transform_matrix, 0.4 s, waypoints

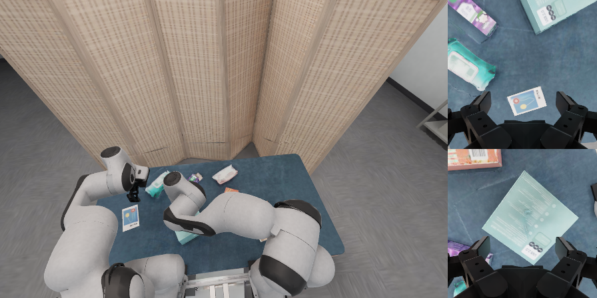R 278 155 223, 0 0 -100, -91 42 0, 85. L 357 380 295, -2 1 -100, -100 2 2, 85. Camera -78 -17 1147, 63 -4 -77, -6 -100 1
right matrix: -0.425 -0.905 0.001 0.278 -0.905 0.425 0.002 0.155 -0.002 0.000 -1.000 0.223; gripper: 0.085
left matrix: -0.018 -1.000 -0.016 0.357 -1.000 0.018 0.009 0.380 -0.009 0.016 -1.000 0.295; gripper: 0.085

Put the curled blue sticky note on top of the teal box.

right matrix: -0.423 -0.906 -0.002 0.275 -0.906 0.423 0.003 0.152 -0.002 0.003 -1.000 0.227
left matrix: -0.018 -1.000 -0.016 0.357 -1.000 0.018 0.009 0.379 -0.009 0.016 -1.000 0.295
